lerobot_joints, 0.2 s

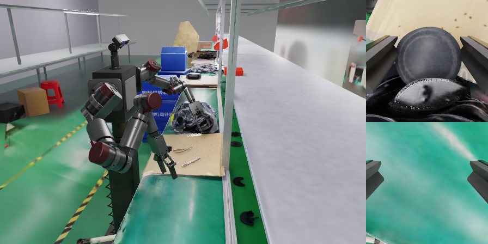R joints 136 -27 -86 -122 83 130 11, 323 -473 126, 32 0 -95, 61 -76 21, 82. L joints 46 36 -28 -118 -41 53 -5, 458 267 67, 46 -45 -76, -88 -34 -34, 61. Camera 489 -1495 754, -10 93 -34, 99 11 0
{"right_j1.pos": 135.9, "right_j2.pos": -26.6, "right_j3.pos": -86.4, "right_j4.pos": -121.9, "right_j5.pos": 83.3, "right_j6.pos": 130.4, "right_j7.pos": 11.2, "right_grip.pos": 100, "left_j1.pos": 46.1, "left_j2.pos": 36.3, "left_j3.pos": -28.1, "left_j4.pos": -117.7, "left_j5.pos": -40.8, "left_j6.pos": 53.3, "left_j7.pos": -5.4, "left_grip.pos": 74}

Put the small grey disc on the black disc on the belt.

{"right_j1.pos": 135.9, "right_j2.pos": -26.6, "right_j3.pos": -86.4, "right_j4.pos": -121.9, "right_j5.pos": 83.3, "right_j6.pos": 130.4, "right_j7.pos": 11.2, "right_grip.pos": 100, "left_j1.pos": 46.1, "left_j2.pos": 37.3, "left_j3.pos": -29.1, "left_j4.pos": -116.3, "left_j5.pos": -41.8, "left_j6.pos": 53.0, "left_j7.pos": -3.9, "left_grip.pos": 67}
